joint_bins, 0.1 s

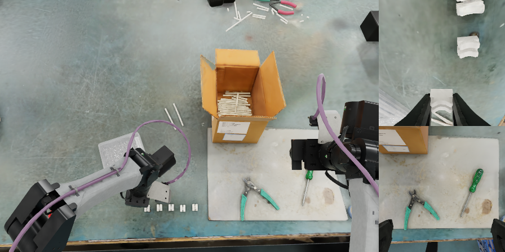R joints -13 75 91 -80 -5 -12, 275 -349 299, 44 -1 -90, 0 -100 1, 90. L joints -44 110 74 -64 -9 49, 237 114 55, -1 24 -97, -100 6 2, 18. Camera 12 -48 907, 49 0 -87, 0 -100 0

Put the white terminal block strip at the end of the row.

128 128 128 128 128 128 255 127 128 121 133 128 127 12
